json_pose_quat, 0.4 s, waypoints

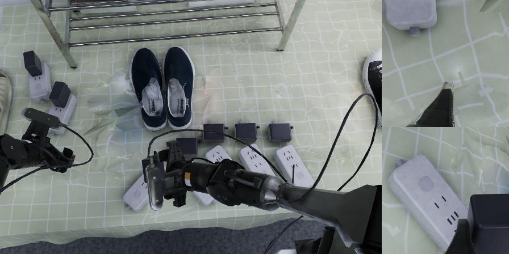R 206 59 116, 36 62 -70, 87 4 49, 56. L 275 302 90, 33 -11 -94, -40 -91 -3, 74. Camera -3 -6 854, 39 -2 -92, -7 -100 0
{"right": {"position": [0.206, 0.059, 0.116], "rotation": [0.055, -0.574, -0.720, -0.386], "gripper": 0.056}, "left": {"position": [0.275, 0.302, 0.090], "rotation": [0.019, 0.963, -0.205, 0.174], "gripper": 0.074}}

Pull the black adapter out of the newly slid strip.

{"right": {"position": [0.218, 0.058, 0.108], "rotation": [0.003, -0.507, -0.797, -0.329], "gripper": 0.050}, "left": {"position": [0.334, 0.351, 0.092], "rotation": [0.015, 0.961, -0.167, 0.218]}}
